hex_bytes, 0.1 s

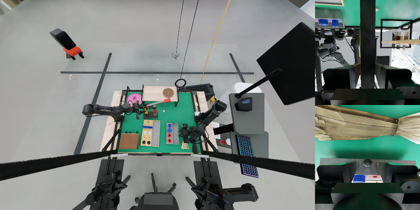R 237 976 108, -63 77 4, -5 1 -100, 42. L -124 833 321, 98 19 9, -9 0 100, 25. Camera 1024, 0 91 41, 100 0 0

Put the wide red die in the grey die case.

77E7D277C7FF7FC815747800800800800800800D96
